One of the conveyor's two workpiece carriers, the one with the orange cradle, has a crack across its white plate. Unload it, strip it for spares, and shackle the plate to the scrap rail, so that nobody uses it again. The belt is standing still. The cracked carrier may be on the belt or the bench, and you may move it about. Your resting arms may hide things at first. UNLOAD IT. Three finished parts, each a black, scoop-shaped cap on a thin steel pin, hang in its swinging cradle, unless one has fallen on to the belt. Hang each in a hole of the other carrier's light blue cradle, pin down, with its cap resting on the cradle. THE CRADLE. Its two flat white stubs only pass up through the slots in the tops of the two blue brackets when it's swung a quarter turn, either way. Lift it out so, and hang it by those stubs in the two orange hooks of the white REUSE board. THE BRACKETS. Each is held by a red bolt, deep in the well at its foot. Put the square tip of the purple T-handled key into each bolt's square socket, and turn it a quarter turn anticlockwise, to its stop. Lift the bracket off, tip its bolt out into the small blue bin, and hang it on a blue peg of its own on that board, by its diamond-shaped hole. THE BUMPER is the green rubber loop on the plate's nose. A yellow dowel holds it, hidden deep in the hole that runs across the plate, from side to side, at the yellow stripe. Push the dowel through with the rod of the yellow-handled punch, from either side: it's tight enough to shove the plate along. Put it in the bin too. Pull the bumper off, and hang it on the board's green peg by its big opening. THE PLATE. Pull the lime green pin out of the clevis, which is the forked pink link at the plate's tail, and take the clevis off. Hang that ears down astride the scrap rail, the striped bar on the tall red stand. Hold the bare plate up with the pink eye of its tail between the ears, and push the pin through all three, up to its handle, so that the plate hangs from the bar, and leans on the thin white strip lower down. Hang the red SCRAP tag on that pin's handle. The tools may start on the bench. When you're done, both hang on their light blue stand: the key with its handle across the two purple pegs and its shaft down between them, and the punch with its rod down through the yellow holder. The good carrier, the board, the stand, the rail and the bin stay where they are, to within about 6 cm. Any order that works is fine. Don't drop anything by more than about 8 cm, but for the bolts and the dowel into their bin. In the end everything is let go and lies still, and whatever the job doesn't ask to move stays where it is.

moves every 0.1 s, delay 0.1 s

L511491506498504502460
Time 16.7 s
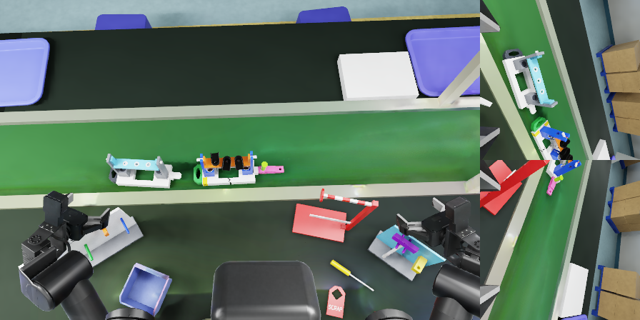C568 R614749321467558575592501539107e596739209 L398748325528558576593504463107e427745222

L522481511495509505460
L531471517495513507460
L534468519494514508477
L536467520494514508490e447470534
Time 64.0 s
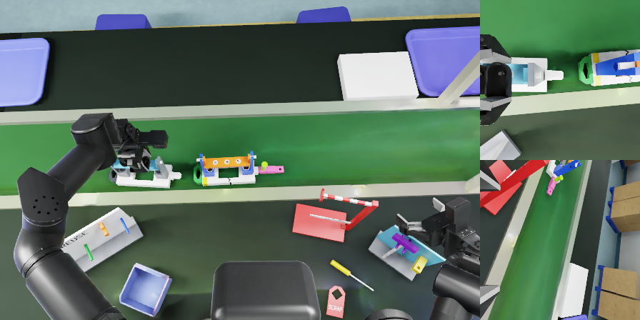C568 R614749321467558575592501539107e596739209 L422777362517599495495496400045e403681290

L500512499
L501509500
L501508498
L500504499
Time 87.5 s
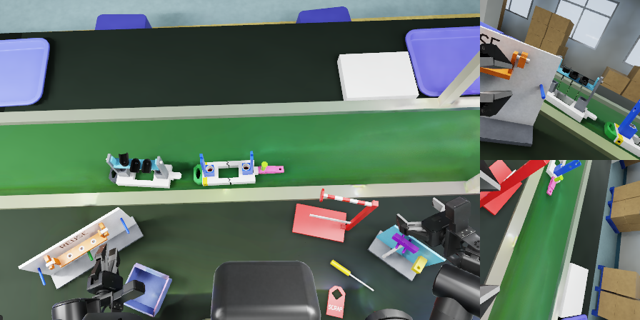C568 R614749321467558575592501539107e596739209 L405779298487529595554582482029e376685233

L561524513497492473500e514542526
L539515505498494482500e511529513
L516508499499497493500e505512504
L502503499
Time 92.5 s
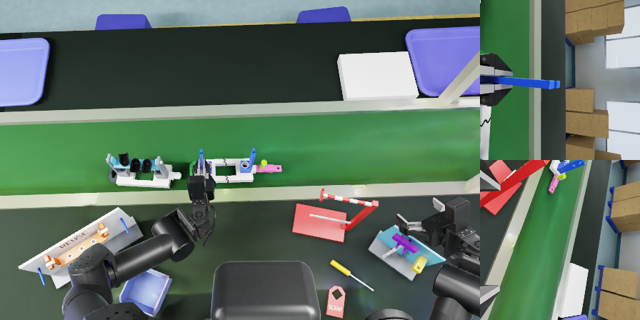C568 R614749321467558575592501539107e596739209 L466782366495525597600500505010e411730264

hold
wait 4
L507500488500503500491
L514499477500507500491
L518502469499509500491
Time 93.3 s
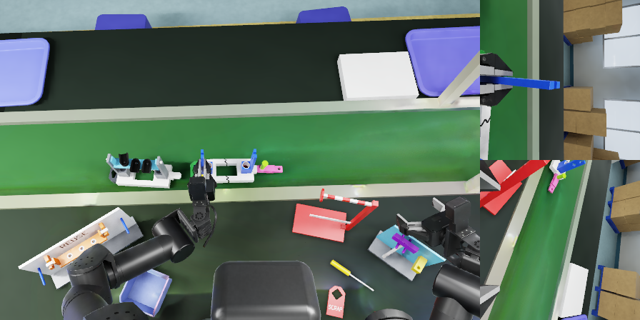C568 R614749321467558575592501539107e596739209 L469780363499524597600500501010e410730263

L518504467498509500491
L517503467499508500491
L518503467499508500491
L518504467499509500491
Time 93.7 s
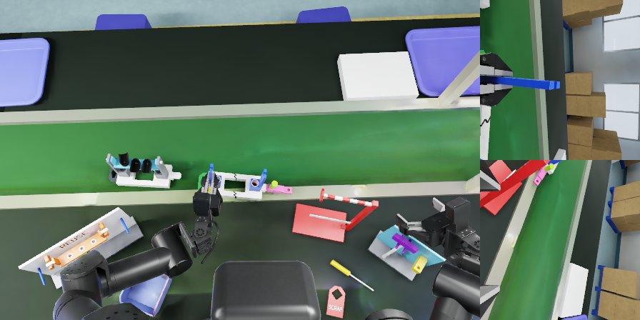C568 R614749321467558575592501539107e596739209 L476780352509524597600500490010e406729260

L518503467499509500491
L517504467499508500491
L518505467499508500491
L518507467499509500491
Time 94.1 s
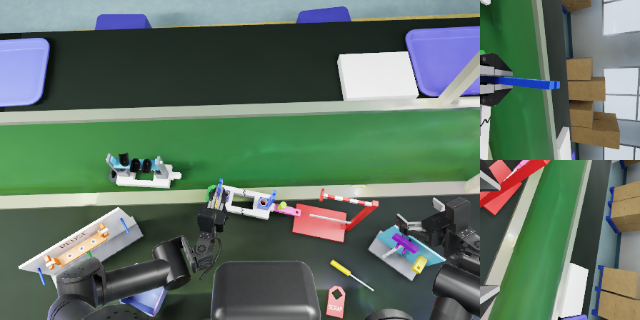C568 R614749321467558575592501539107e596739209 L483781340521524595598501479010e404729257

L518508467499509500491
L517509467498508500491
L518509466498508500491
L519510466499509500491
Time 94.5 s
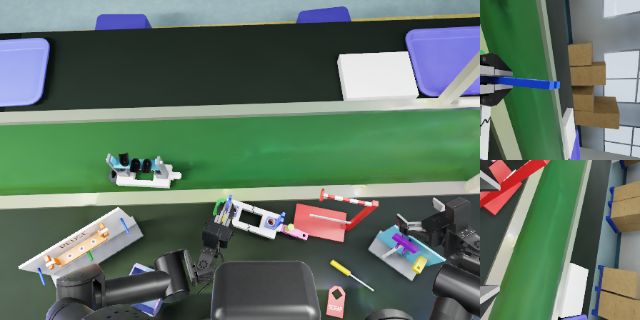C568 R614749321467558575592501539107e596739209 L490783329531524592595501467010e403729254

L518511466499509499491
L518512466498508499491
L518512466498508500491
L515514472498507500491
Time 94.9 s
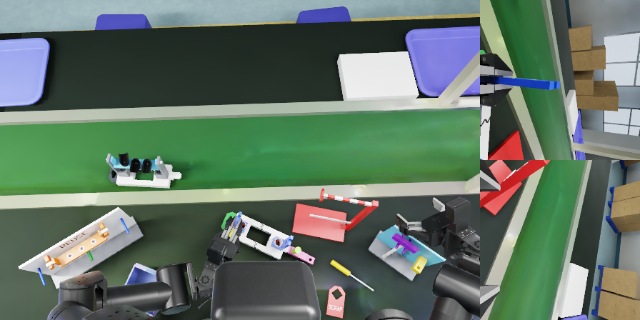C568 R614749321467558575592501539107e596739209 L497786317542523588590501456010e404731252

L511517478498505500491
L506517487
L504517492
L502515493
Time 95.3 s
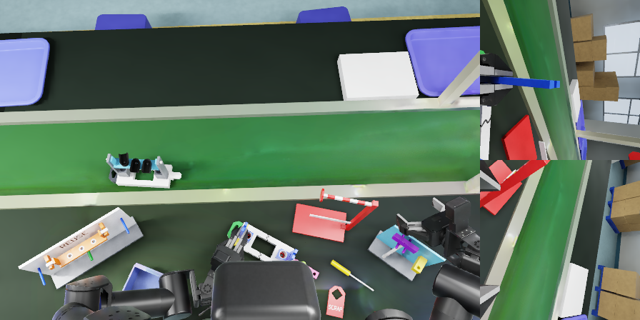C568 R614749321467558575592501539107e596739209 L501791312547523585588500452009e406733250

L501512493
L501508494
L500506494
L500506494499501501521
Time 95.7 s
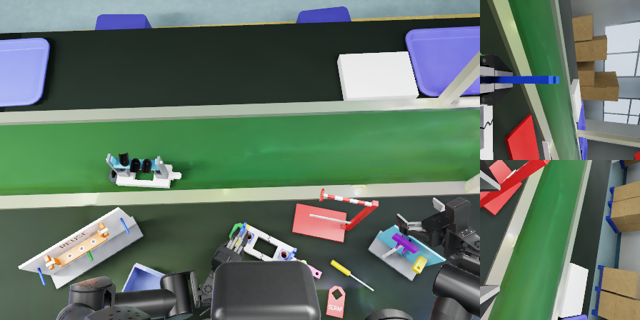C568 R614749321467558575592501539107e596739209 L501793312547523585588500452008e407734250

L500506494499501501521
L499508494498500502516
L498510494498500502505
L499508495
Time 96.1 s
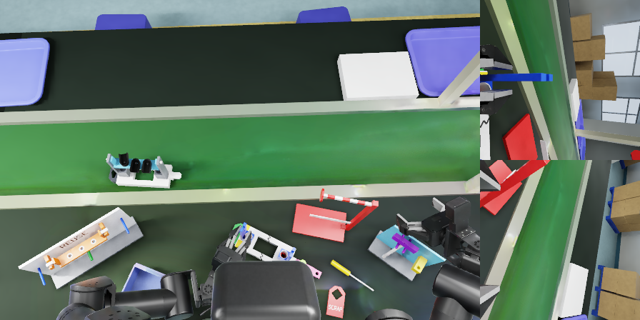C568 R614749321467558575592501539107e596739209 L501792312547522585587500451027e408734250

L499506496
L499503497
L494499488
L488495479
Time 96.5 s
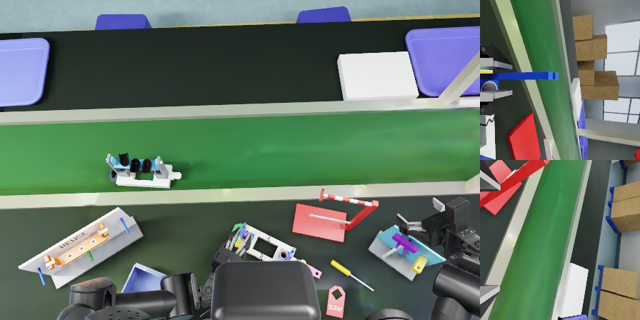C568 R614749321467558575592501539107e596739209 L501793310547523585587500451028e407734249

L485491475
L485487476
L487484477
L487483478
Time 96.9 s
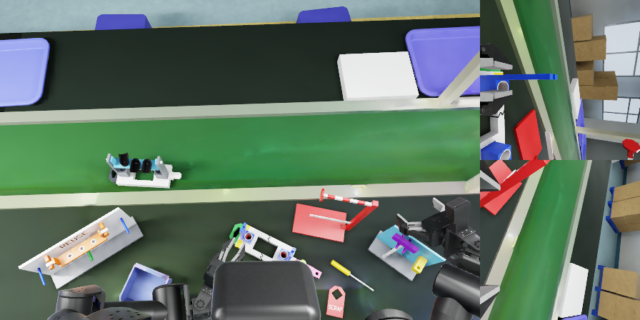C568 R614749321467558575592501539107e596739209 L495787299547523585587500451028e401730245

L492490487
L497497496
hold
hold
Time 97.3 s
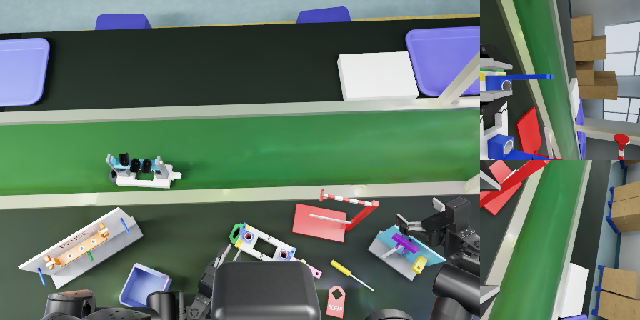C568 R614749321467558575592501539107e596739209 L493785296548523585587499451028e398727244

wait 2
R500500501499499500500e504498501
R498498502498496498500e514494502
R496497504495492496500e527486504
R495498505492489495500e539478508
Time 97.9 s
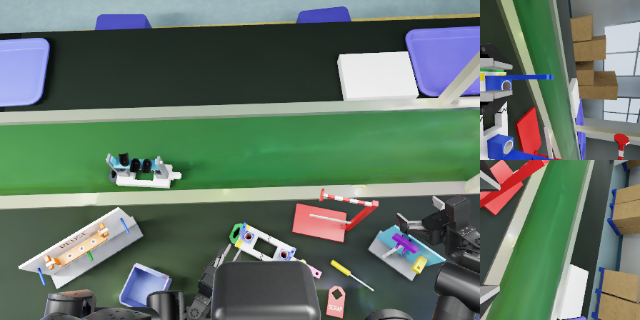C568 R614749322466560573590500543107e600736210 L493785296547523585587500451028e398727244

R495498505490487493500e546471511
R496499502487486492500e548463514
R497500499485486491500e548457518
R500501497485487490500e544454520
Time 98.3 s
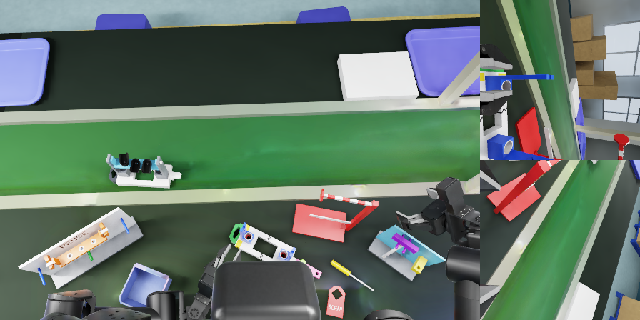C568 R611748323460575552579500561107e620722216 L493785296548523585587500451028e398727244

R502502495484489489500e537453521
R504502493485491490500e530454522
R505500493487493491500e523459519
R506501494490495492500e515468515
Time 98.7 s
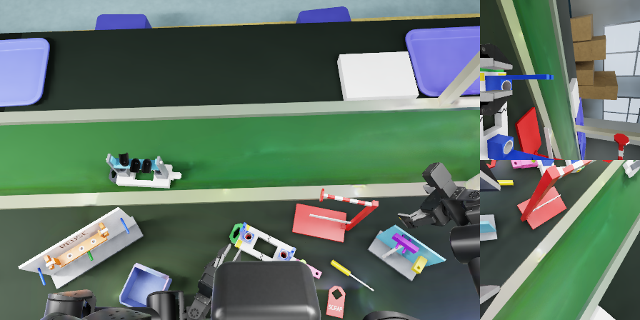C568 R612748321465587533571503570107e632706223 L493785296548523585587500451028e398727244

R503501496494497495500e508481509
R502501497497499498500e503492504
R501501498
hold
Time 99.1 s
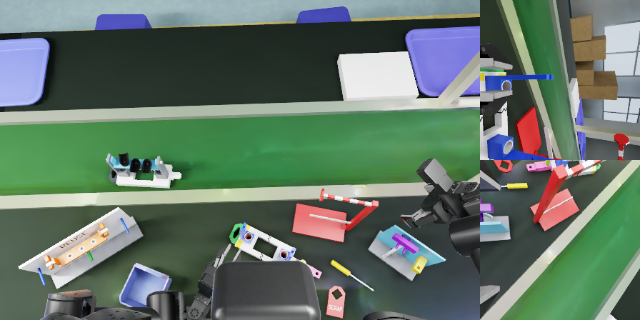C568 R613748320469592525569503572107e635699227 L493785296548523585587500451028e398727244

hold
hold
R497501500499499500500e502496503
R488503502497494499500e505487510
R479507502496489497500e508475519
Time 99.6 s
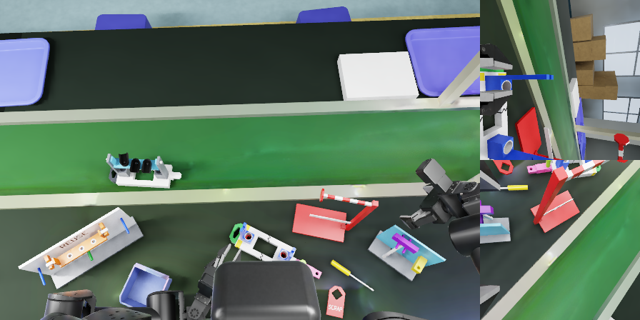C568 R610749320468592522566505575107e636695229 L493785296548523585587500451028e398727244

R475510498494487494500e509463524
R479514489491487493500e508453527
R489514481489489491500e505445526
R504514474488494490500e500440523
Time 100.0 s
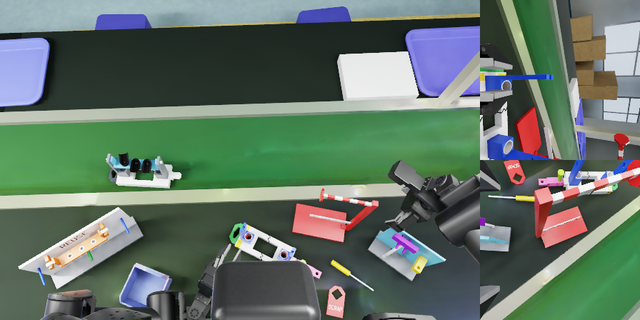C568 R602753317472596508554509583107e639681237 L493785296548523585587500451028e398727244

R515513467488498489500e495443518
R530507463489504488500e492441510
R537497472493507488500e490447504
R530495479495507491500e490462502
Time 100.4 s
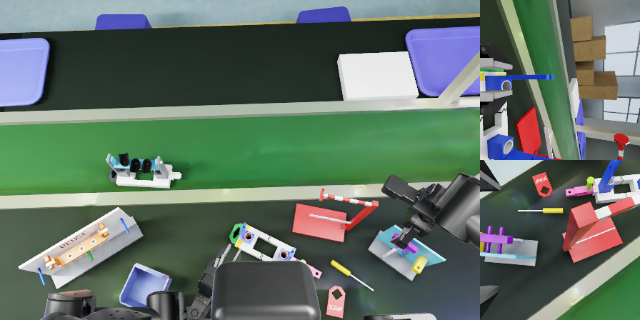C568 R608757304485599493556514582107e637659243 L493785296548523585587500451028e398727244

R521496486497505494500e493477500
R509498495499502497500e497490499
R502500499
hold
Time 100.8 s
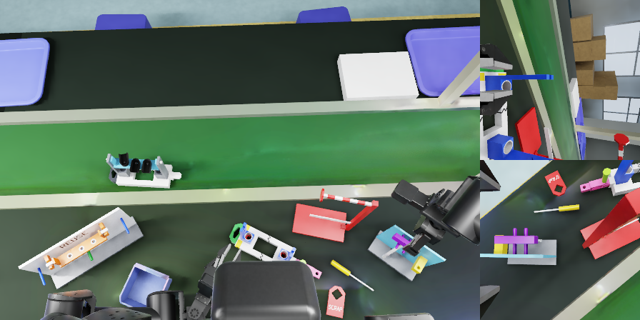C568 R615756299492599490562513578107e635650244 L493785296548523585587500451028e398727244

hold
hold
R499514500501499500460
R497528499501498500460
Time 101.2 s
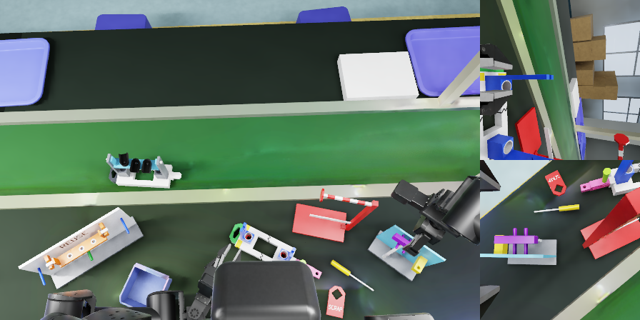C568 R615758300493599491561512578098e635652244 L493785296548523585587500451028e398727244

R495532495500499501460
R496529495500500501460
R498518497500501500461
R498509498499501500474
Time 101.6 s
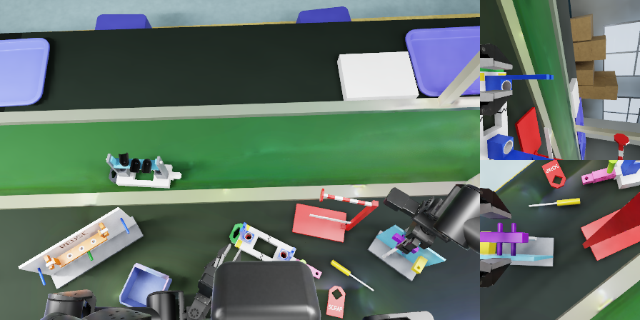C568 R614768299492599491560512579045e637659246 L493785296548523585587500451028e398727244

R499503500500500500489
R499502499
R500501499500500500473
R499500500500500501474
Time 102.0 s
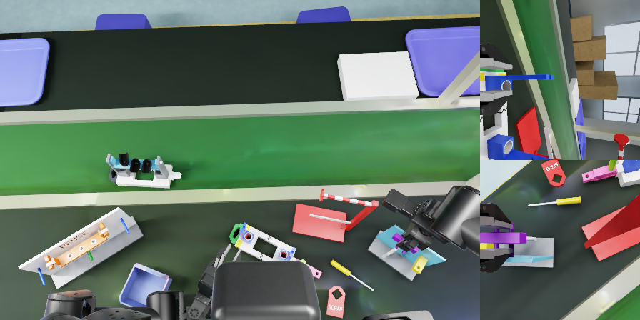C568 R614770298493599491561512578021e637660246 L493785296548523585587500451028e398727244

R499500500500500501486
R499500500500500500487
R500500500500500500487
R500500500500500500487
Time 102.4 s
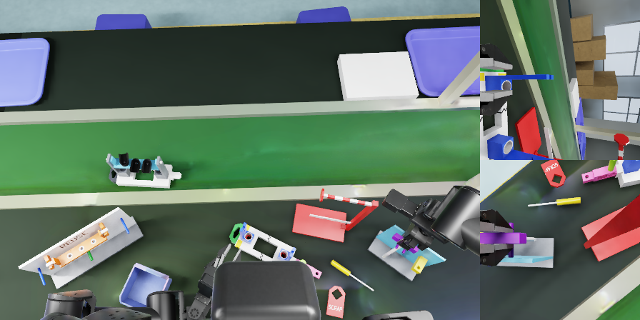C568 R614770298493599491561512578014e637660246 L493785296548523585587500451028e398727244

R495492494
R491483489
R489479486
R488480485
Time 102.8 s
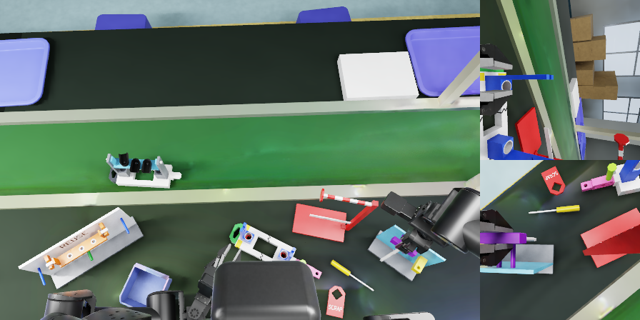C568 R611766295492599490561513578014e637657244 L493785296548523585587500451028e398727244

R487481483
R487482483
R493489490
R499496497
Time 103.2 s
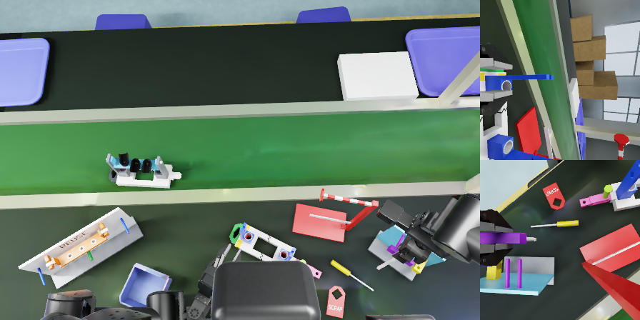C568 R605759287492599491561512579014e635649240 L493785296548523585587500451028e398727244

hold
hold
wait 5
R499500500500499501490e500501499
R494501500501498503490e502505495
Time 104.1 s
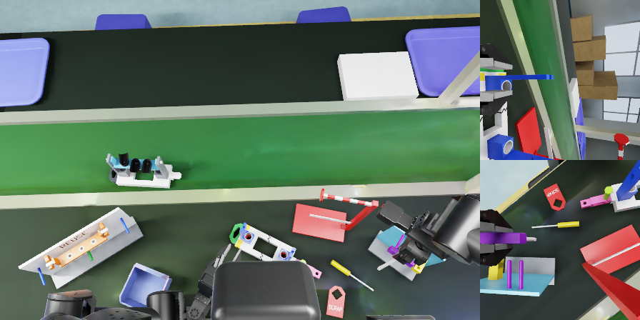C568 R605759287492599491561512579014e635649239 L493785296548523585587500451028e398727244

R485503500502496506490e505511490
R475504499503493510490e507518487
R466503500504490512490e507523486
R459502501505488513490e507527488
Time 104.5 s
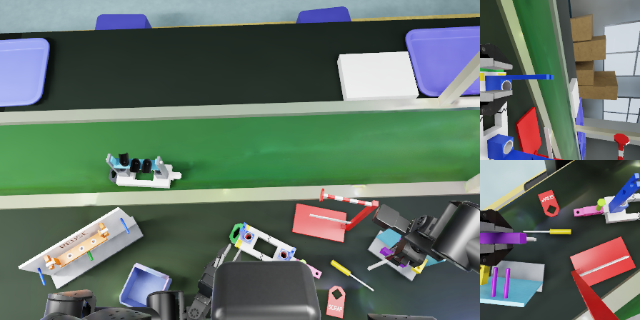C568 R599760287484598493553515583014e637654236 L493785296548523585587500451028e398727244

R451499502505485514490e507531492
R446496501505481514490e505532497
R444493502507479513490e504531503
R446491500507478511490e502529507
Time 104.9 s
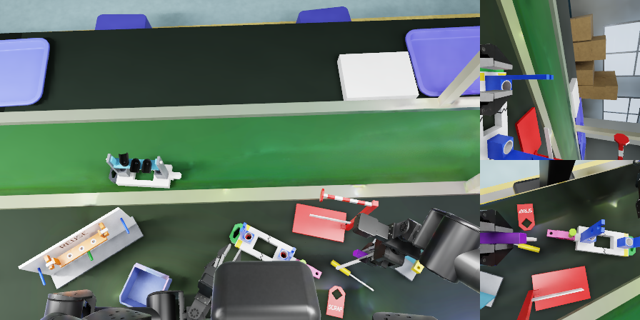C568 R579760287468594493529516594014e639665233 L493785296548523585587500451028e398727244

R450489497506478509490e501526511
R456488496506479508490e500521513
R465489496505482506490e499515513
R475492496504486503490e499511512
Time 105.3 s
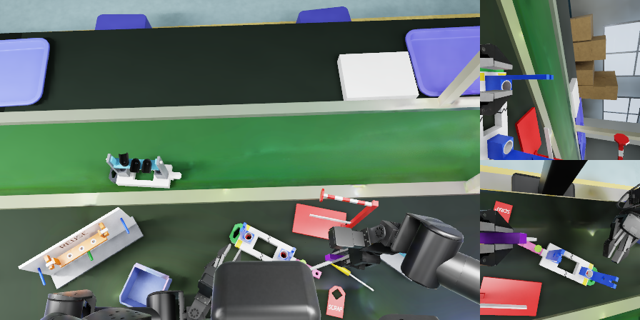C568 R559755285458590489495509599014e639675237 L493785296548523585587500451028e398727244

R485495497503491502490e499507508
R493497498501496501490e500503504
R498499499
hold
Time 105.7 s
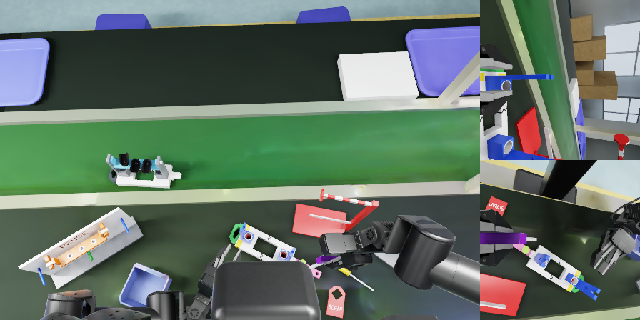C568 R555754284458590489487507599014e639677239 L493785296548523585587500451028e398727244

hold
hold
R496500501500498500490e499504504
R486500503502494502490e498511513
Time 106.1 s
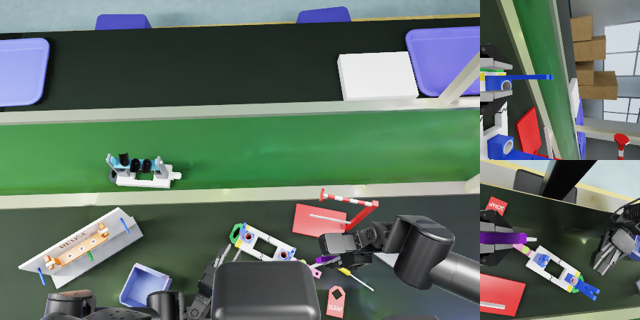C568 R555754284458590488486507599014e639678240 L493785296548523585587500451028e398727244

R472500506504488503490e495518526
R462500507505482503490e490521540
R456499508507477501490e483518553
R457500507510473498490e476510561
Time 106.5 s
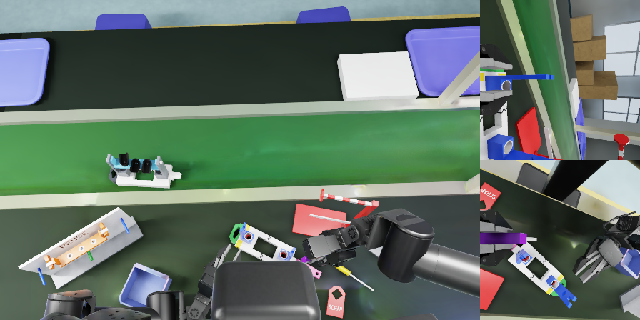C568 R541754286459590484462499593014e634684255 L493785296548523585587500451028e398727244

R462502505511470494490e470500565
R472504505512470489490e464487565
R483505509514471485490e460476559
R495506512515473483490e461469549
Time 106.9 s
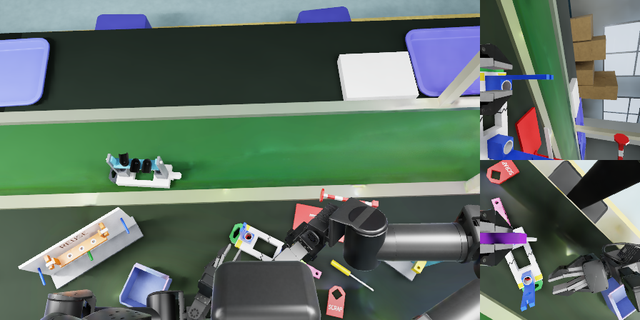C568 R529756288475596485430493571014e623683276 L493785296548523585587500451028e398727244

R504505514514478484490e465467537
R508503513510484486490e472471525
R507501510506491491490e482481514
R503500506503497496490e493492505
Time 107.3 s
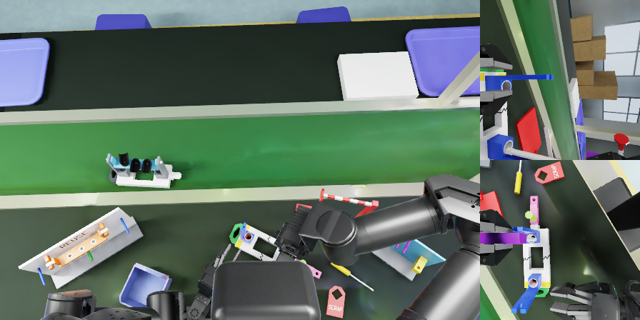C568 R530758292498600498412499548014e610672290 L493785296548523585587500451028e398727244

R502500503
R500500501
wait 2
R501506501
R501509501500499500490
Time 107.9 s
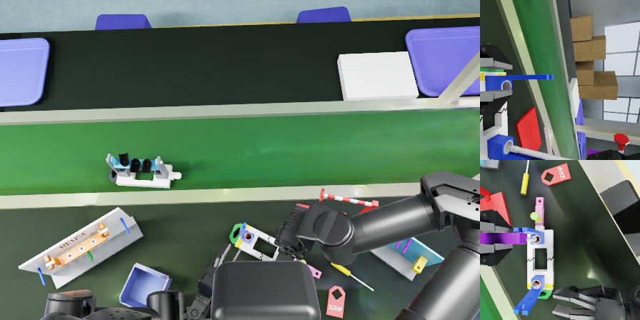C568 R531758293500600500411500546014e609671292 L493785296548523585587500451028e398727244

R501510499
R500507499
R500506499
R500505500
